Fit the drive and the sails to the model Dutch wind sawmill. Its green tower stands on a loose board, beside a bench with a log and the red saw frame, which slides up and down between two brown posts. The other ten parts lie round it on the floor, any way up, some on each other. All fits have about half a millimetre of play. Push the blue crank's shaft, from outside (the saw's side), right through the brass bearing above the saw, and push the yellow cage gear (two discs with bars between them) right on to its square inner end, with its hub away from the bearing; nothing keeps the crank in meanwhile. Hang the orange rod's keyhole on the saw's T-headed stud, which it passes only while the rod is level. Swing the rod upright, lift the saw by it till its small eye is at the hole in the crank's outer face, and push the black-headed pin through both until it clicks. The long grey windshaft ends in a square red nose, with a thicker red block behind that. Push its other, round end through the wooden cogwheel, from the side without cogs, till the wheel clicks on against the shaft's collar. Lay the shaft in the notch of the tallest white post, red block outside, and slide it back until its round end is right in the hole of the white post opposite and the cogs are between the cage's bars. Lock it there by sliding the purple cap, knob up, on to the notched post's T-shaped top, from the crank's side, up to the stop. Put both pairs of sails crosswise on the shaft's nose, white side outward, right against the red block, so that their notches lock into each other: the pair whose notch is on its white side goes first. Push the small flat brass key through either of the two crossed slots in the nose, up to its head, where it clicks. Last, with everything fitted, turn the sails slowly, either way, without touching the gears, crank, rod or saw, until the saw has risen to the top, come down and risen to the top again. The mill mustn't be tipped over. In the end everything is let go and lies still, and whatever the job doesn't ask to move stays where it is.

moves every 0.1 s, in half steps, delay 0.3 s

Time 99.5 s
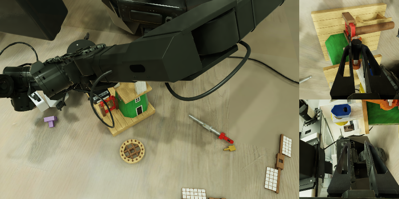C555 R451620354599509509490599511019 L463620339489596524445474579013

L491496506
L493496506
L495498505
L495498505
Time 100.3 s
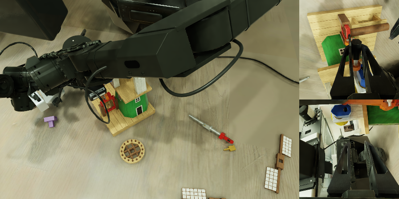C555 R451620354599509509490599511019 L461619340488596524445474579013

L495500505
L496500507
L496500507
L498500507
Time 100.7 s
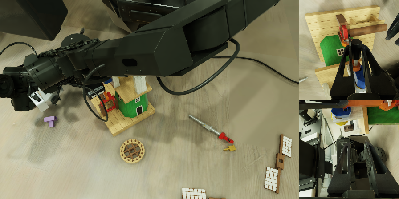C555 R451620354599509509490599511019 L460619341488596524445474579013

hold
hold
hold
hold
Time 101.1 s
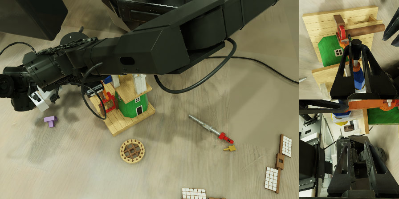C555 R451620354599509509490599511019 L459619342488596524445474579013

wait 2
L500500502
L501502504
L503502503
hold
L505500503
L505500503
L507500502
L508498500
L506498500
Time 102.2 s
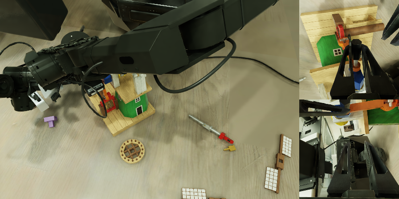C555 R451620354599509509490599511019 L460619344488596524445474579013

L506500500
L507500502
L507500502
L506500500
